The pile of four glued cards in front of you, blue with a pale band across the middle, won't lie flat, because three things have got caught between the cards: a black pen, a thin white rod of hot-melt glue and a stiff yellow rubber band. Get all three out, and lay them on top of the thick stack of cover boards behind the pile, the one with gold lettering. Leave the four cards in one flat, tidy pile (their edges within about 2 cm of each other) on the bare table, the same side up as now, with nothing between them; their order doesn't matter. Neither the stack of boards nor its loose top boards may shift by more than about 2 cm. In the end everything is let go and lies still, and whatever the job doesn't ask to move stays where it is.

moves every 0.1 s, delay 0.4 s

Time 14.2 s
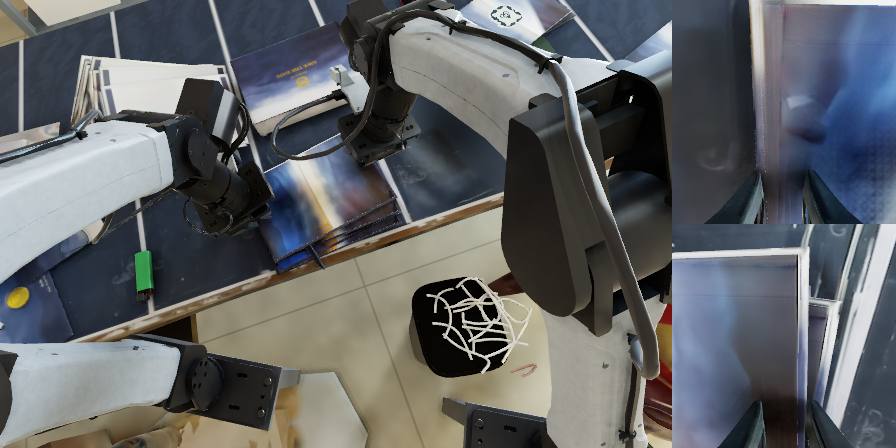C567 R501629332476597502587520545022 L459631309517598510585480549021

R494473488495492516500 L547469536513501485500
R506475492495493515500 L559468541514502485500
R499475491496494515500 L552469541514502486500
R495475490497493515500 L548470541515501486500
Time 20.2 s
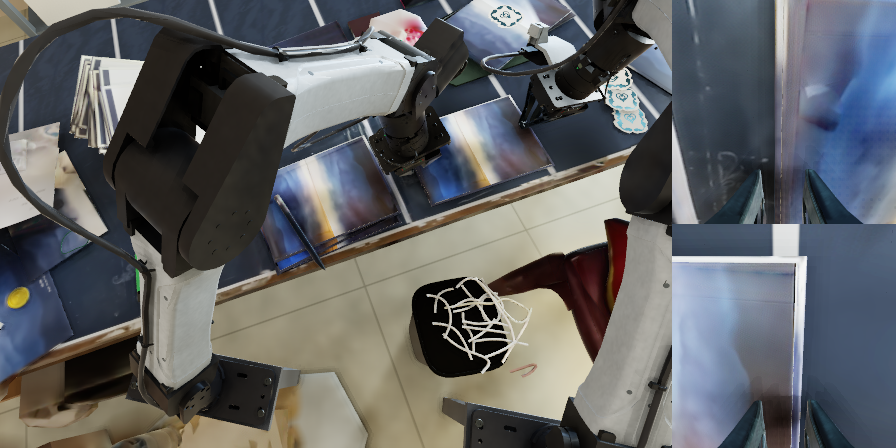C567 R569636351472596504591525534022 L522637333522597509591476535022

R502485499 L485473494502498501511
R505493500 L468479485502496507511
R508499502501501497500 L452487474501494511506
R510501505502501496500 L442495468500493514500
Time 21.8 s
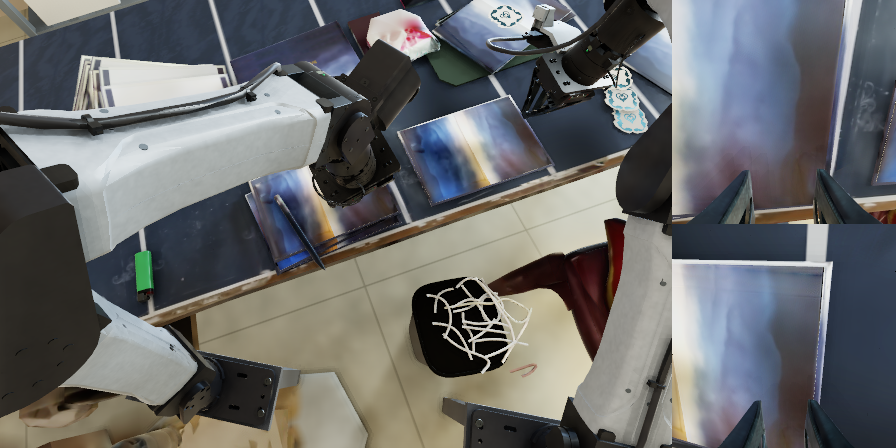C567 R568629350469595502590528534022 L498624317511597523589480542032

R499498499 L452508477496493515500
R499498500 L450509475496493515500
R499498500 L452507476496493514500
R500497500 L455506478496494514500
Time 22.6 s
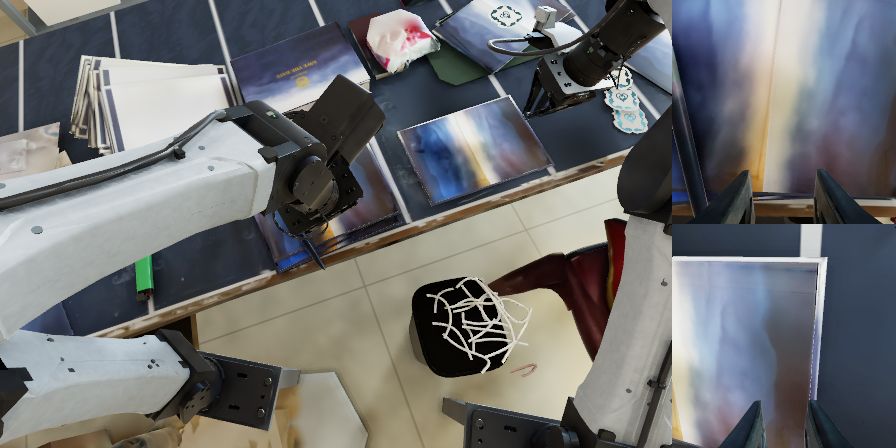C567 R568629350469595501590529534022 L485623310501596528587485547032

R499498500 L462513481497492517500
R499497500 L464512482496493516500
R499498500 L466512481495495515500
R500498500 L468510483495496514500
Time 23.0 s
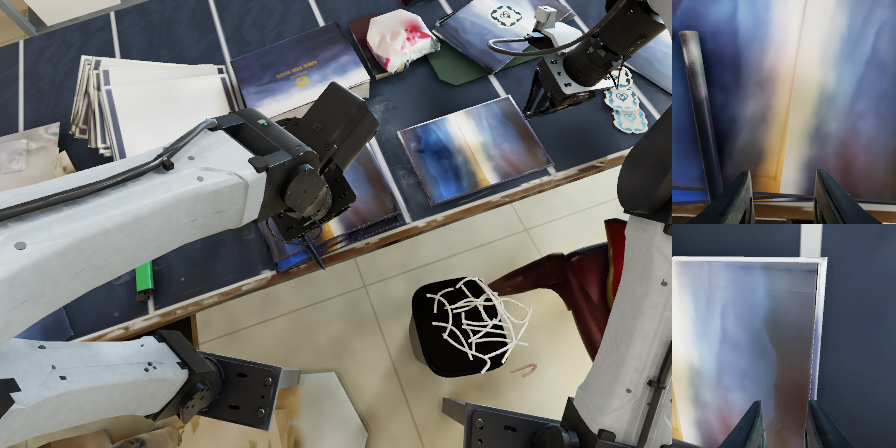C567 R568629350469595501590529534022 L482623309498596529586486550032

R500498500 L469510483494497513500
R500498500 L469510482494498513500
R500498500 L469511482493498513500
R499498500 L473508483494498511500
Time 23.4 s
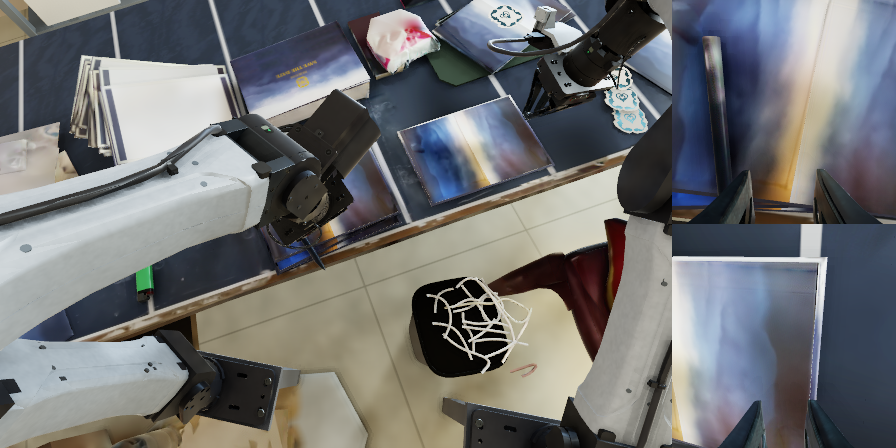C567 R568629350469595501590529534022 L481624309494595531584488553032

R500498500 L480504488495498508500
R500498500 L487501492497499505500
L492500495498499503500
L496500498
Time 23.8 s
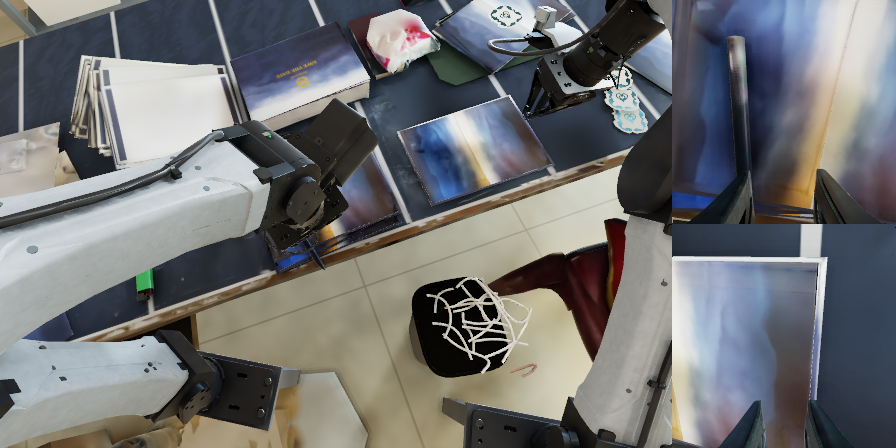C567 R568629350469595501590529534022 L477626306488595528584495554032

hold
hold
hold
hold
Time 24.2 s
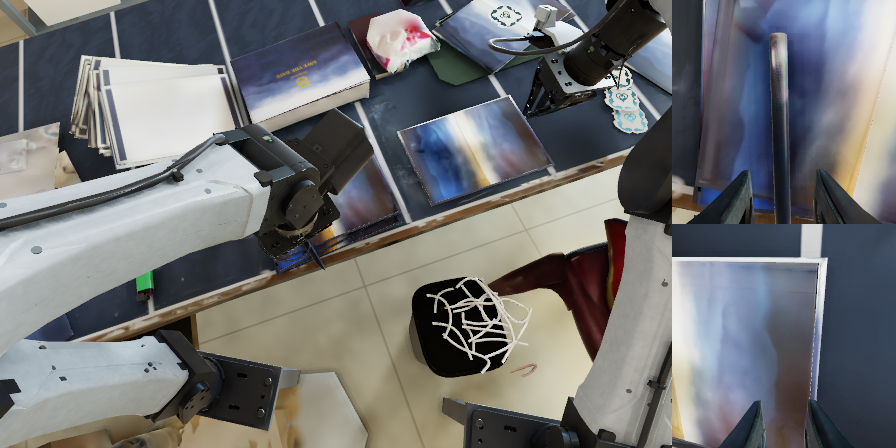C567 R568629350469595502590528534022 L474627304483595525584501555032

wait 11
L501507501
L501516501
L500522500
L499526499
L500524499
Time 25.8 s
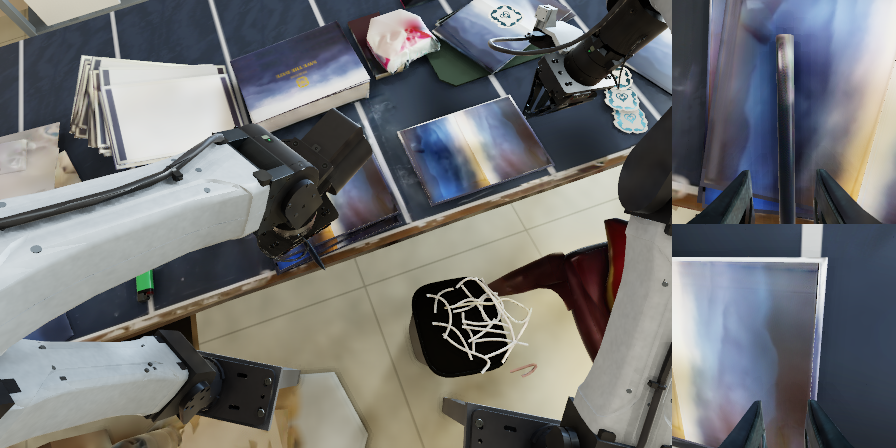C567 R568629350469595502590529534022 L474627304483595526583500555032

L501520500
L501514500
L500510499
L499507498
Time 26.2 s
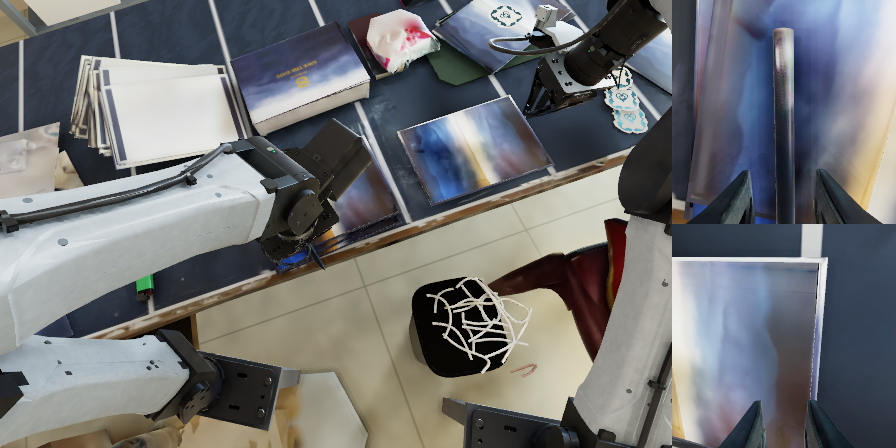C567 R568629350469595502590529534022 L473632304483595526583500555032

L498507497
L497507496498501502495
L497507496497501502495
L497506496497501502490
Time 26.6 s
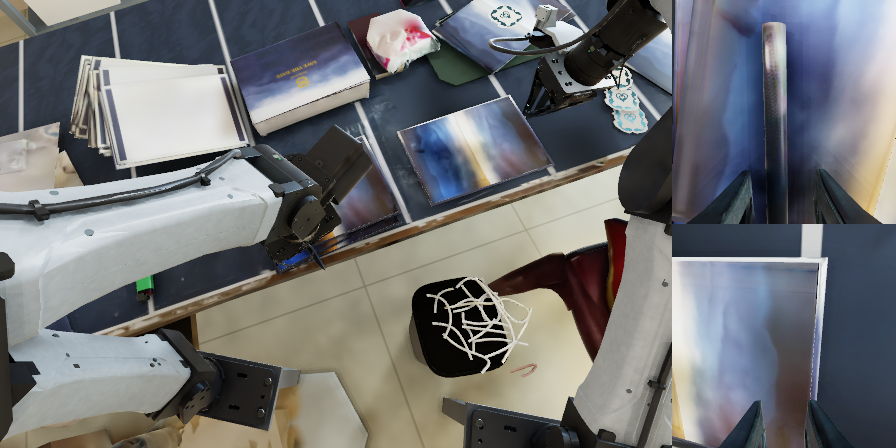C567 R568629350469595502590529534022 L474634305484595527583498555032

L496505495497500502490
L495505495497500502490
L494505493497500503490
L493505492496500504492
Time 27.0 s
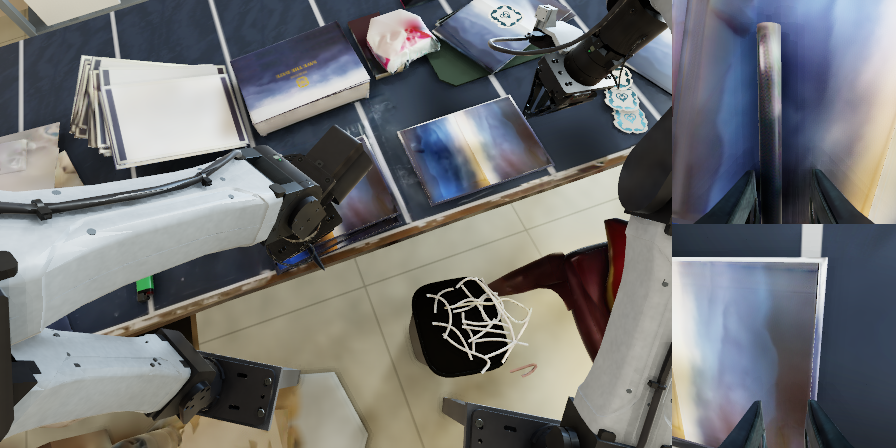C567 R568629350469595502590529534022 L475634306485595528583497555025

L492505492496500504493
L492505491496500504495
L492505491496500504495
L492505491496500504495
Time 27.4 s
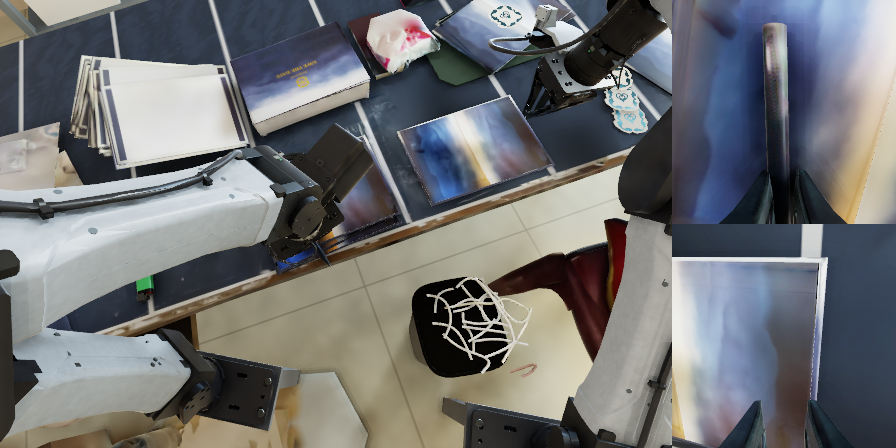C567 R568629350469595502590529534022 L476634307487595529583495555010

L492499491496500504505
L492492491496500504500
L492479491496500504500
L493467493496500504500
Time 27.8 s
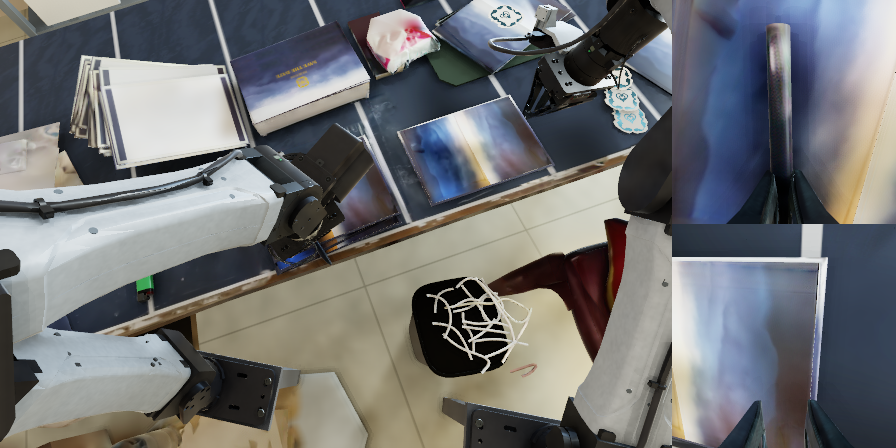C567 R568629350469595502590529534022 L476634307487595529583495555009

L498467498
L504472504503500498500
L503482504503500498500
L503487504503500498500
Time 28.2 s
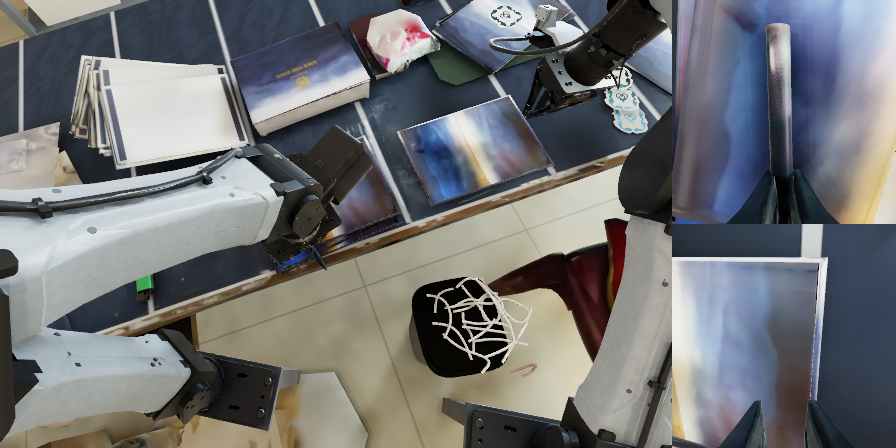C567 R568629350469595502590529534022 L473633303481595523583503555009

L505488506504500497500
L507487508505500496500
L507488508505500496500
L506491507504500497500
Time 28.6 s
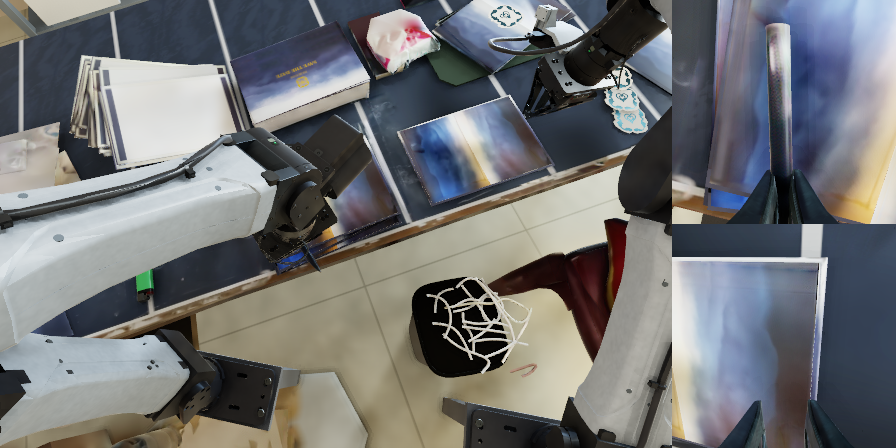C567 R568629350469595502590529534022 L472629302480596522583505555009

L503496504
L501499502
hold
hold
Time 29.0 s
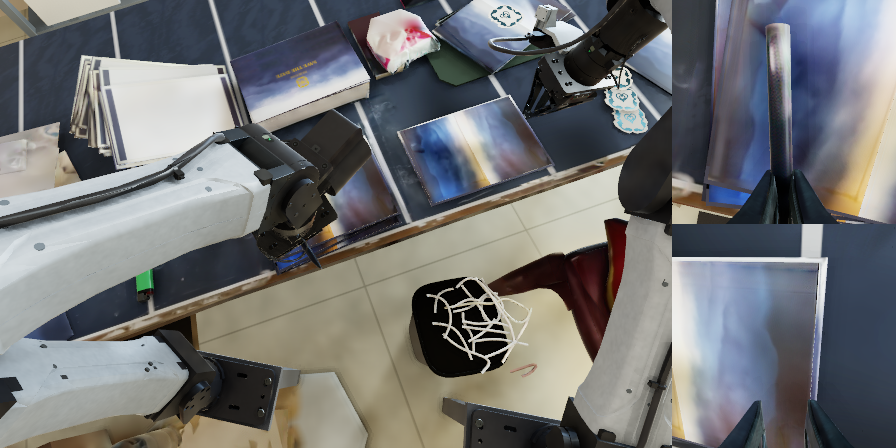C567 R568629350469595502590529534022 L473626304483595525583501555009

L502494511500508500500
L503488521500515500500
L504482532500519500500
L505481536499521500500
L507483537497522501500
L505493523496518502500
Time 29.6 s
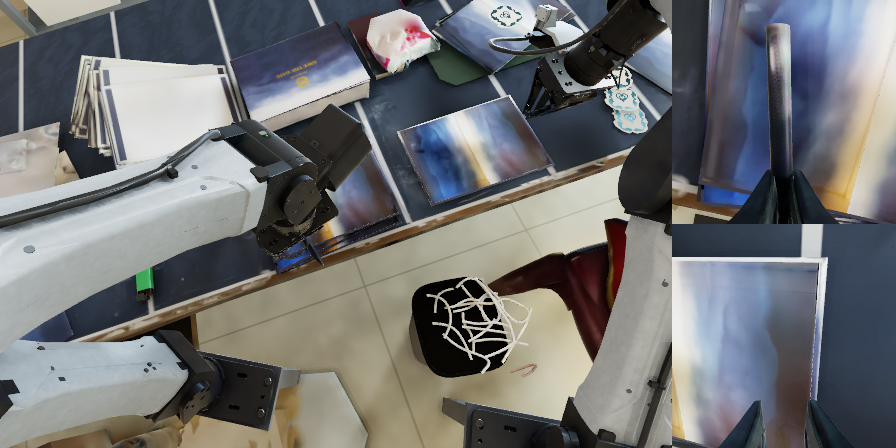C567 R568629350469595502590529534022 L474624307484595527585499553009

L505497523495518502500
L505498526495518502500
L507495537496519501500
L507497528497516500500
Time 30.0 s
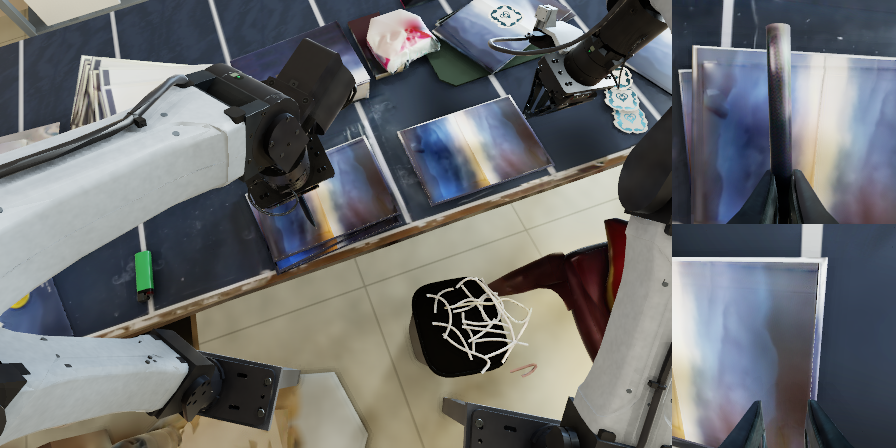C567 R568629350469595502590529534022 L475616320489594532592497539009

L508501528497517500500
L509505531496518500500
L510505541497519500500
L508506531497515499500
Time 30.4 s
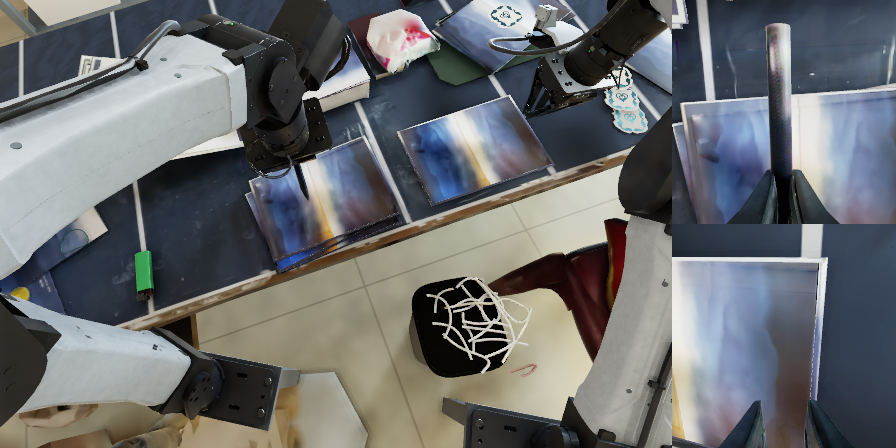C567 R568629350469595502590529534022 L475612330491594532596500527009

L508507530498516499500
L509508533498517499500
L510509543498519499500
L509510532498516499500
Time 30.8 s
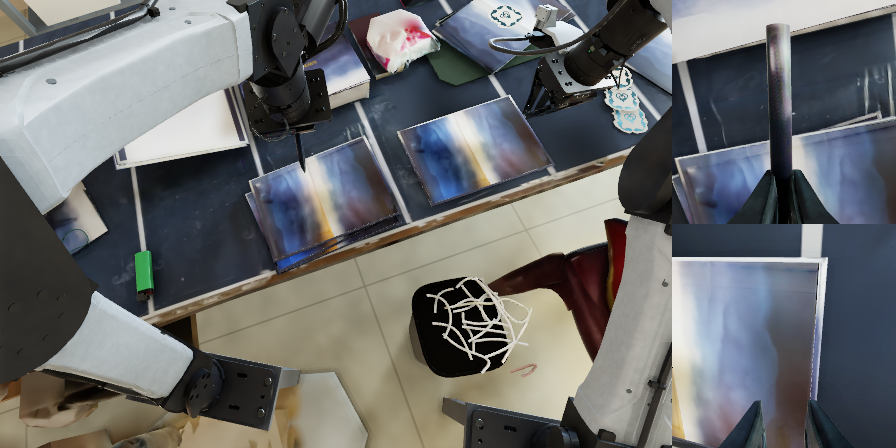C567 R568629350469595502590529534022 L476612341494595531599501514009

L508510530497516499500
L509510531497518499500
L511509542498519498500
L508511531498515498500
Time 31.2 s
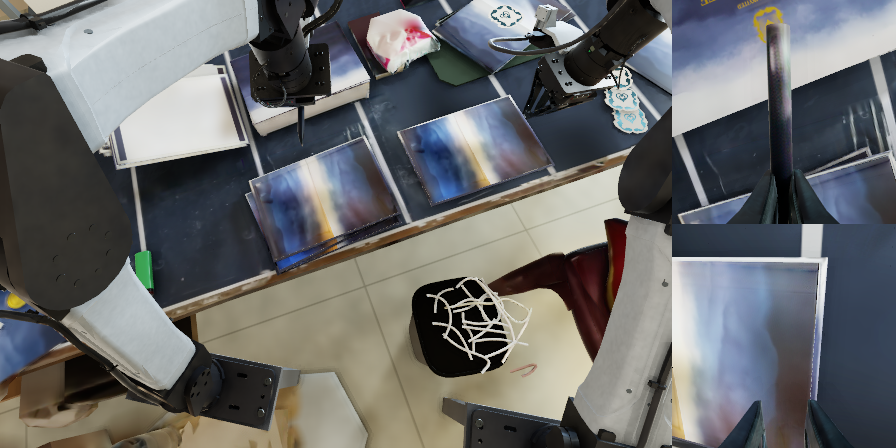C567 R568629350469595502590529534022 L477612352498595532600502501009

L507514528496516499500
L508516529496518499500
L510516540497519499500
L508526535497515499500
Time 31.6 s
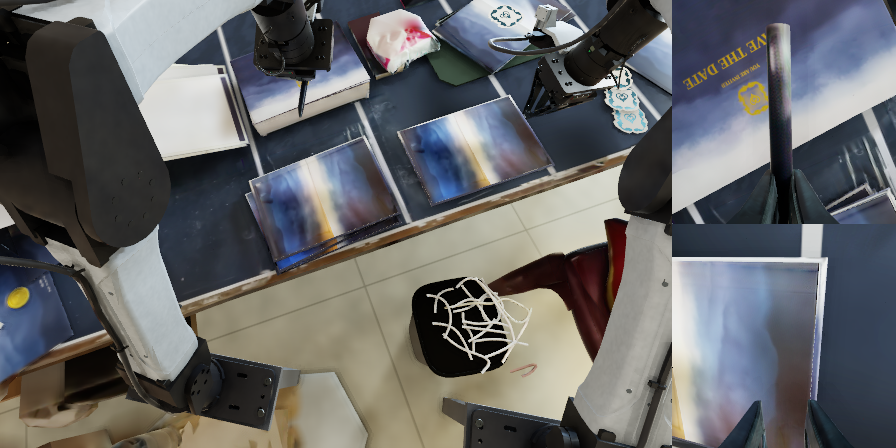C567 R568629350469595502590529534022 L479612364502594533599502488009

L507534527496511499500
L506535512495507499500
L506532505496505498500
L505522502497504498500
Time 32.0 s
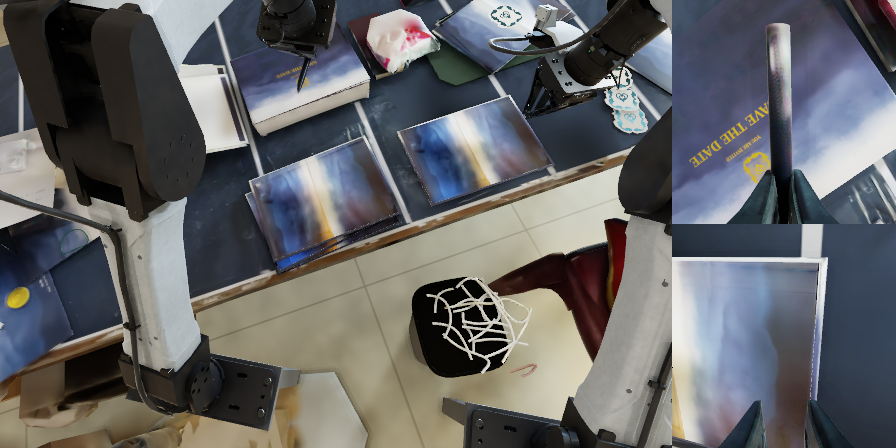C567 R568629350469595502590529534022 L480613377506594533597503475009

L505515502498503497500
L504515502498503497514
L504515502498503497513
L504515502499502498509
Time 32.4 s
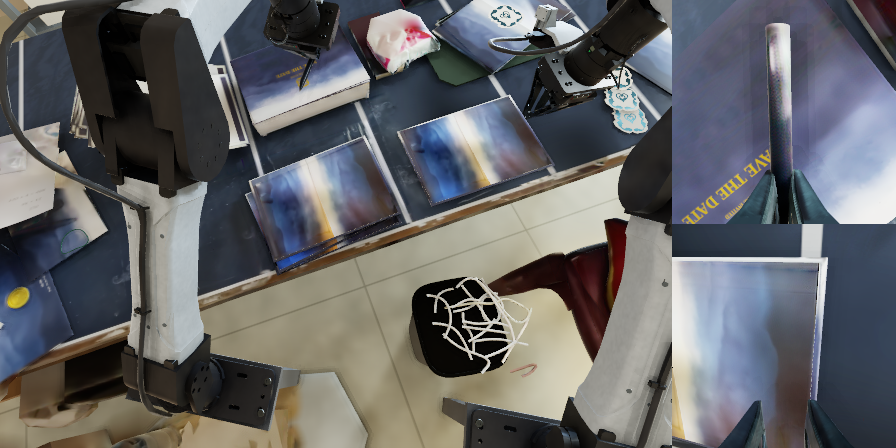C567 R568629350469595502590529534022 L480619379506595530596503472009

L504515502499502498500
L504514502499502498500
L502513501
L501505500
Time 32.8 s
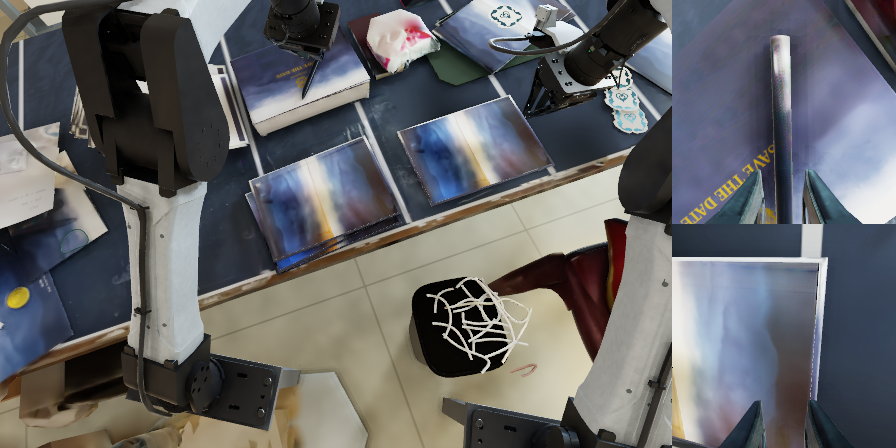C567 R568629350469595502590529534022 L480619379507595529596502471021

L500495500
R491499497500500498508 L498482495500500500508
R483498495501499497508 L497473491500500500508
R473497492502500496505 L492472477499496499505
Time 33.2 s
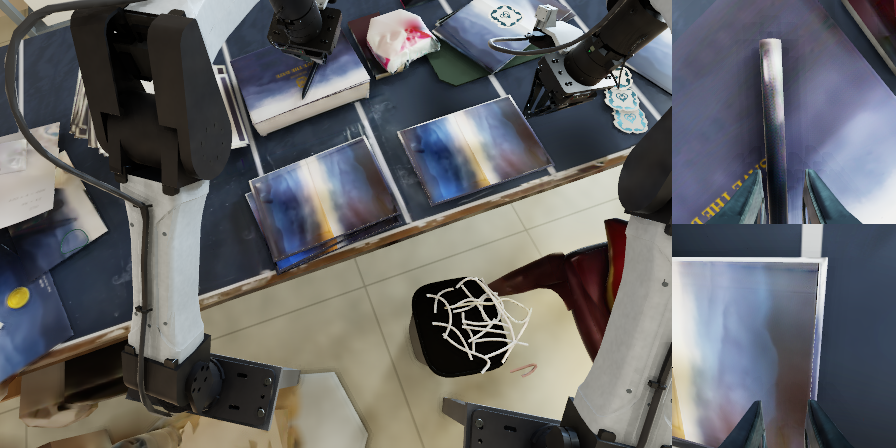C567 R568629350469595502590529534022 L481623380509596528595500469021

R466493496504500494500 L488470466499492498500
R464492498505501494500 L486468458499489497500
R466494500505501493500 L487466462501487495500
R469497498505503494500 L488470466503486494500
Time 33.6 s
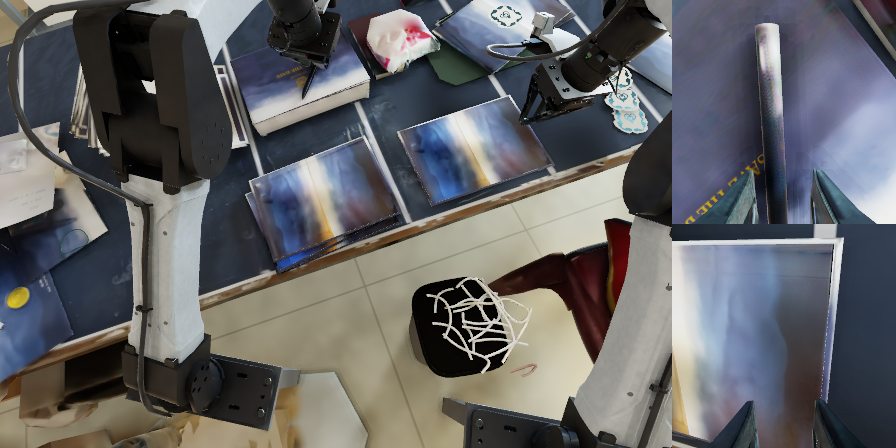C567 R565630346469595499589530534029 L481624377508596525595500469029

R470499497504503494500 L487478465501485494500
R469498496504503494500 L487482463500485495500
R468497498504503494500 L488482464501485495500
R468497497504503494500 L489482464501485495500
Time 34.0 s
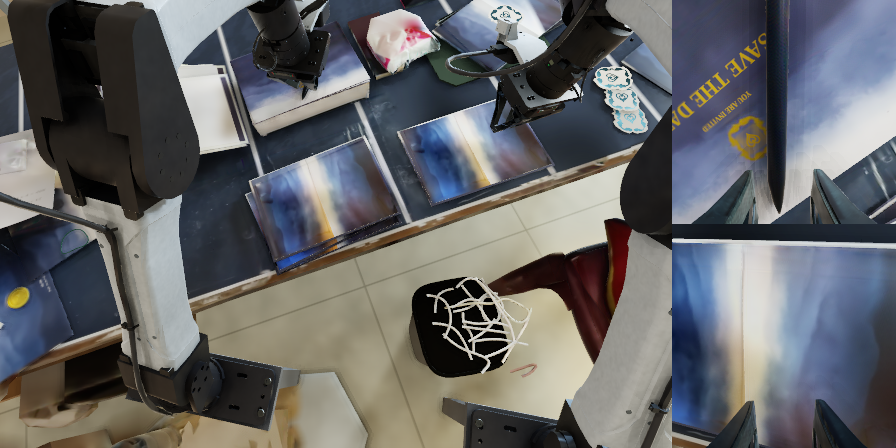C567 R552627343472596501589526537029 L476621362508598519597497477029

R468497496504504494500 L488482463501485495500
R469497495504504494500 L487483463501485495500
R469496496504504494500 L487486463500485495500
R469496496504504494500 L487487462499485495500
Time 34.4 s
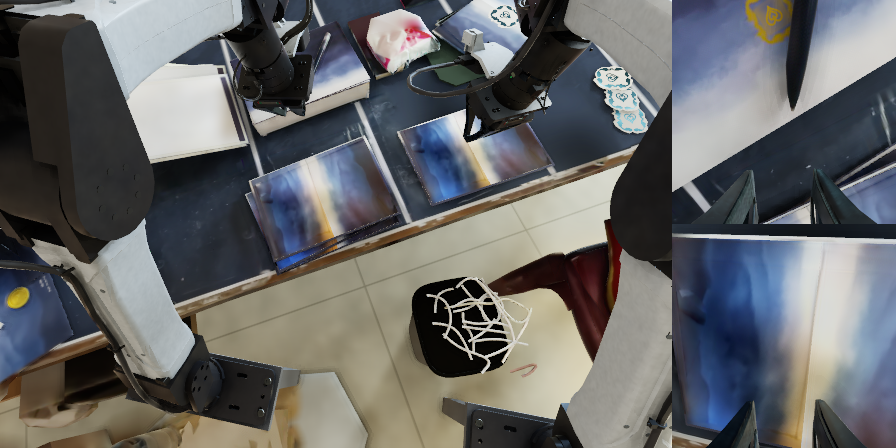C567 R541626339475597501590523538029 L471621348508599515599493490029

R468497496504504494500 L488488461499485495500
R469498494504504494500 L487489461499485495500
R468498494504504494500 L487492460498485495500
R468498494504504494500 L487495460498485496500
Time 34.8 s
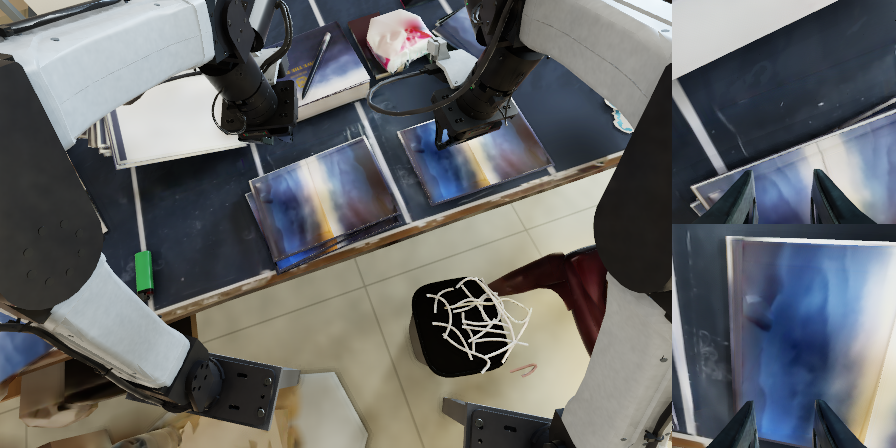C567 R530625335479598502591519538029 L467621335510599512599489503029

R470497496504504494500 L488497462498486496500
R480498499504504495500 L493496473499489497500
R484499500504505496500 L495500482500490497500
R487499501504505496500 L497505487499490497500
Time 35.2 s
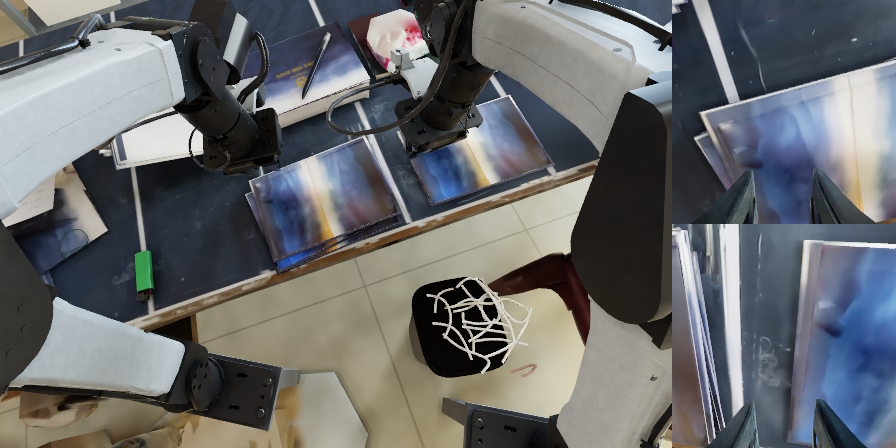C567 R518625331483598503591515539029 L462621322513599510598486516029

R486499501504504496500 L496509486498490498500
R485499500504503496500 L496506489499491498500
R486499501504502496500 L497502493501492498500
R490499503504503497500 L498500495502493498500
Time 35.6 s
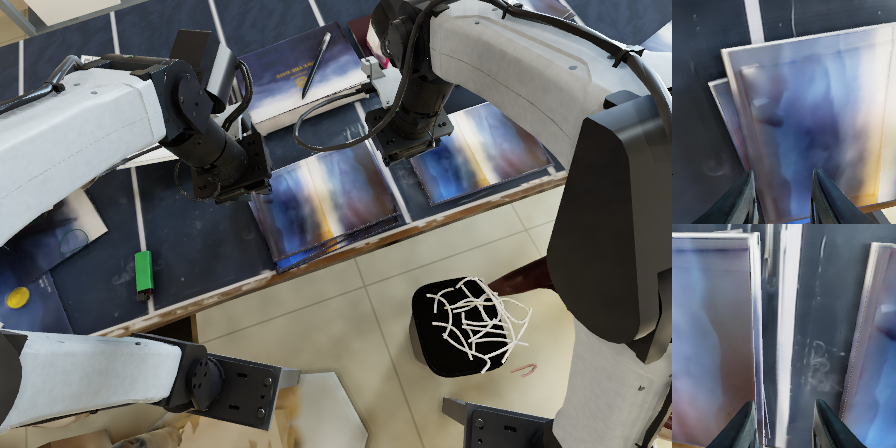C567 R511625329485599504592512538029 L460624315515599508595484525029

R494499505504503497500 L499496497502495499500
R496500506504503498500 L500497499503496499500
R495501506504502498500 L500498500503497500500
R494503506504502498500 L499501499502497500500
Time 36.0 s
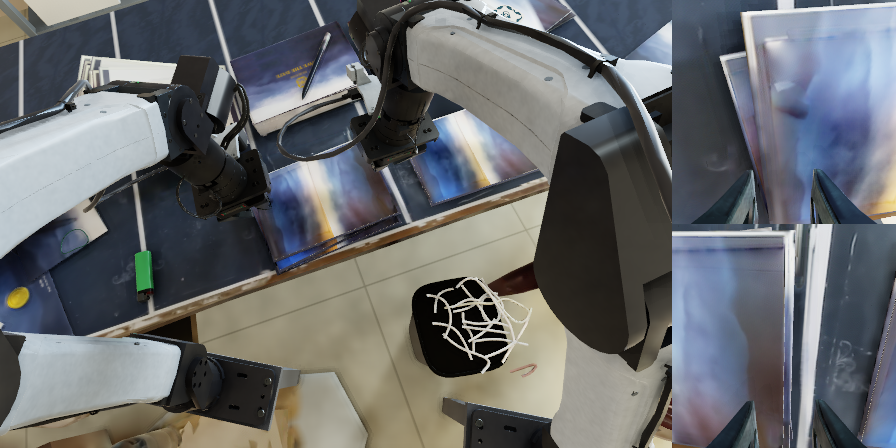C567 R507625327487599504592511538029 L459629311516599505593483532029

R493504505504501498500 L499501499502497500500
R495504505503501498500
R497504505503502498500 L499498499
R499504505503502498500 L499496499
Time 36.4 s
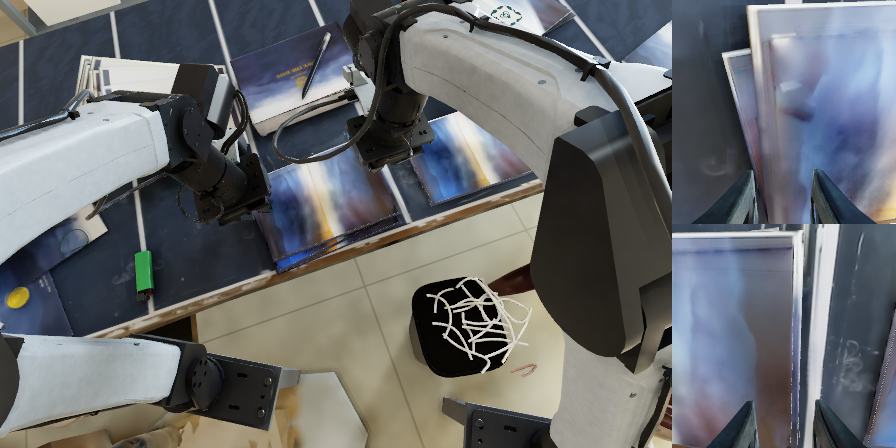C567 R506625327487599505592510537029 L459630311516598506593482533029

R499504505503502498500 L499496498
R499504504503502497500 L499496497
R499504504502502497500 L499496497
R499504503502501498500 L499496497
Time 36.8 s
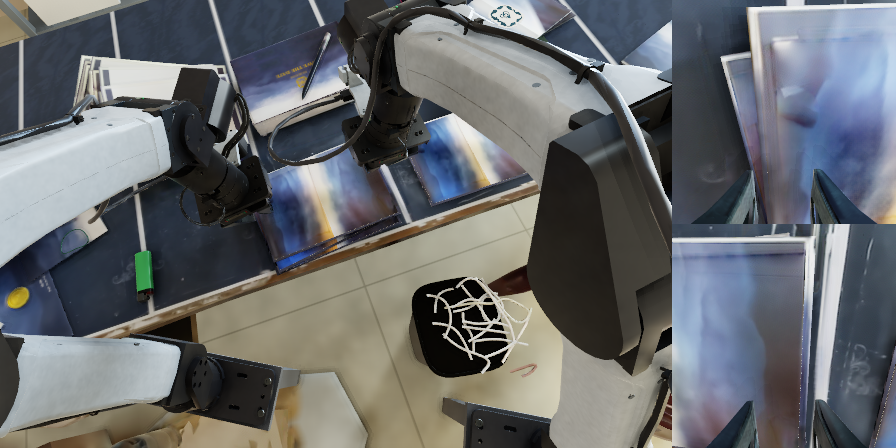C567 R505625327487599506592510537029 L459631312517598508593482533029

R500504502 L499496498
R501504502 L499497498
R501503501 L499499497
L499500497
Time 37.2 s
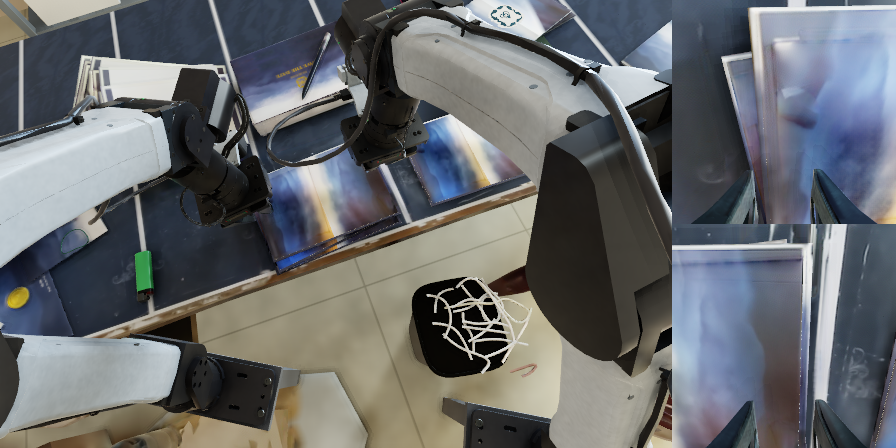C567 R504625327488599508593508536029 L459631311517598508592482535029

hold
hold
hold
hold
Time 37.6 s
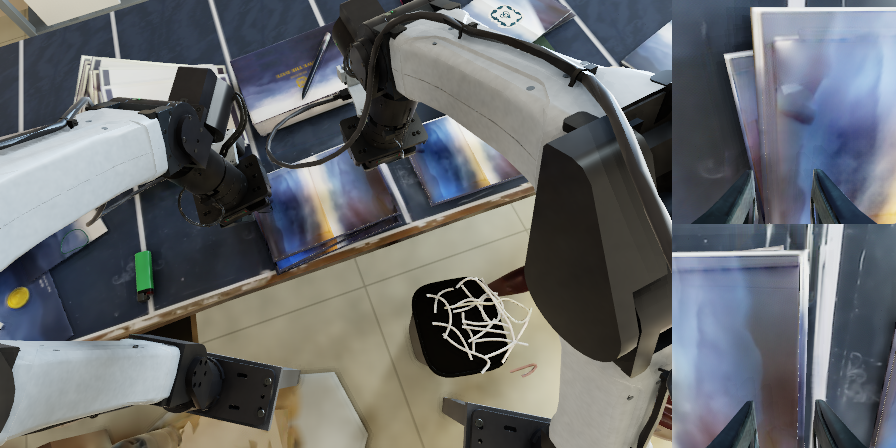C567 R504625328489599509593507536029 L459630311517598508592481535029

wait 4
R500508499 L500505501
R501512498 L500510501
R501515498 L500513502
R502513498 L500510504
R501511500 L500510505
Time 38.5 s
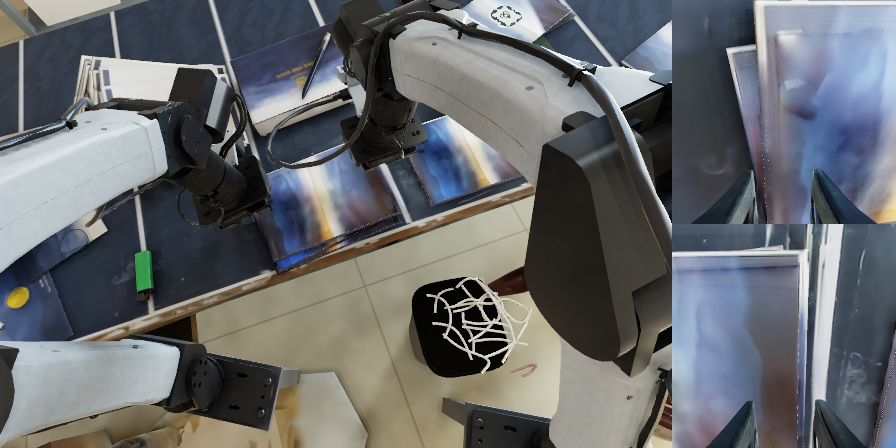C567 R504626328489599509593507536029 L459630311517598508592482535029

R500510501 L500511505
R501511500 L500513504
R501512499 L500513503500501500500
R501510499 L500511504
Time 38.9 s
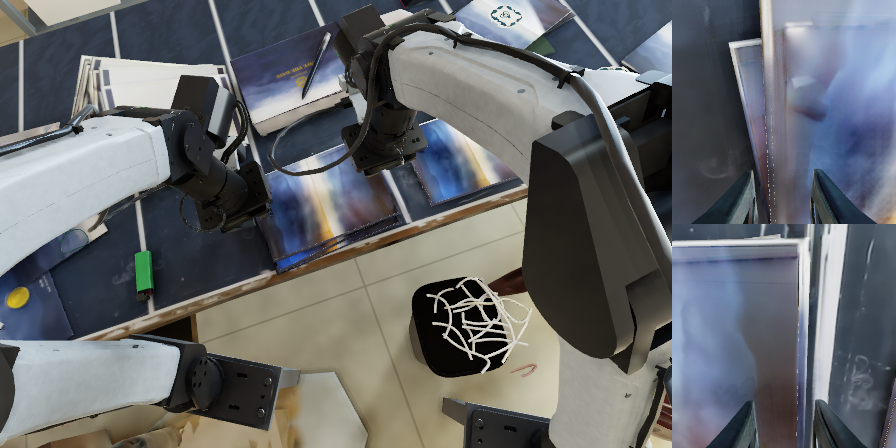C567 R505629327489599508593507536029 L459632310517598508592481535029

R501509500 L500509504
R501508500 L500509504
R501506499 L500508504
R501505499 L500507503
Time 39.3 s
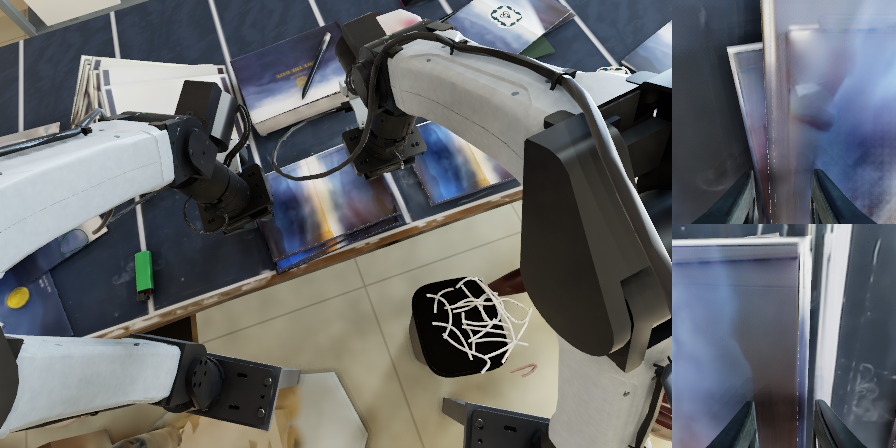C567 R505632327489599508593507536029 L459635310517598508592482535029

R501504499 L500505503
R501504499 L499505502
R501504499 L500505502
R501503499 L500505502
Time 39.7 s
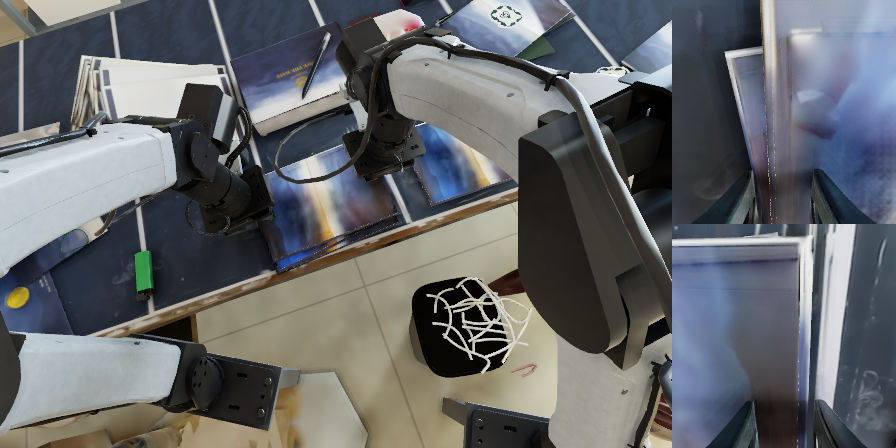C567 R505633328489599509593507536029 L459636310517598509592481535029

R502503499 L499505502
R501503499 L499504501
R501503498 L499504500
R501503498 L499504500
R501503498 L499504500
R495503496498500502492 L505503504500501498495
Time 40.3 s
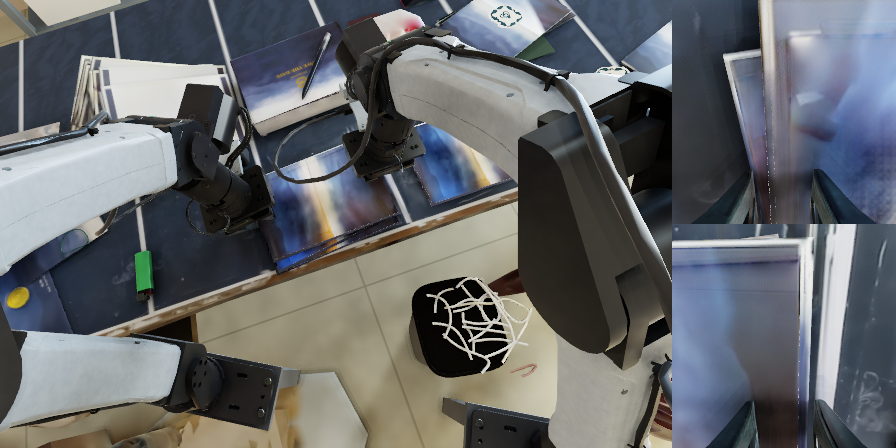C567 R505633328489599509593507536029 L459636310517598508592481535029

R488502494498499504492 L511502508502501496495
R481502492497498507495 L518499514504502493493
R474501489496497509500 L524497519506502490494
R468500487495496511500 L528494523508503488500
R462499485495495514500 L532492526510503487500
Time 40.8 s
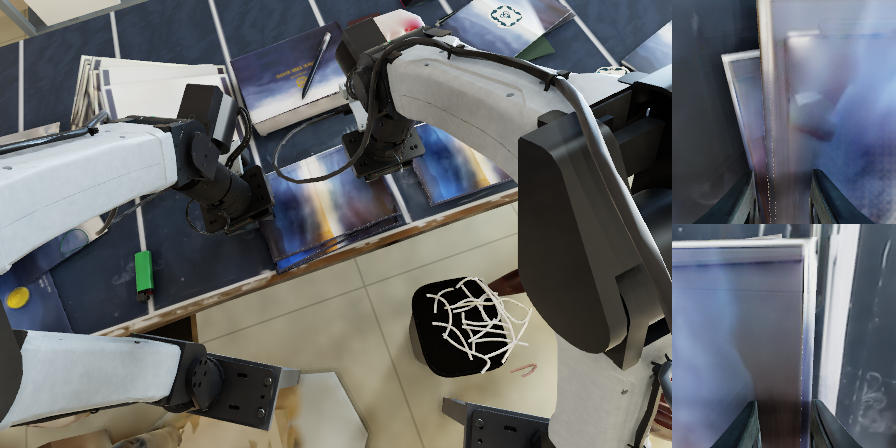C567 R504633328488599509593508536025 L459636310517598508592481535027

R463498485494495515500 L531490525510503487500
R463497485494495516500 L530489524510503486500
R465491488494495520500 L529482525511503485500
R466485491494495524500 L527476525512503483500
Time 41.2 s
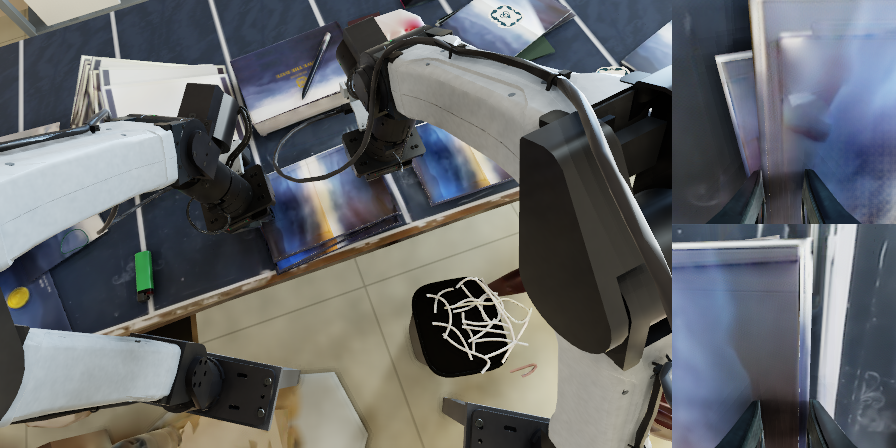C567 R504633328488599509593508535024 L460636311519598508592480535021

R467478494494495528500 L525469524513503482500
R469471496495495530500 L523462524514503481500
R468466495496494528500 L524457523514504481500
R467462493497493525500 L524456522513504483500
